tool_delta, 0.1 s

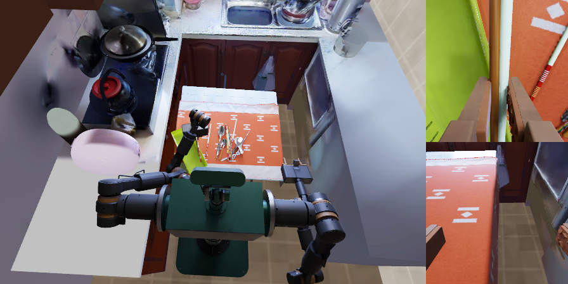R 455 1155 517, 3 34 94, 100 2 -4, 72. L -90 1158 659, -1 100 7, 98 0 19, 9. Camera 1243, 1 88 48, 100 -1 0

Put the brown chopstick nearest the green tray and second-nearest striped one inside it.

R498501500500500500500 L483452504502498481491
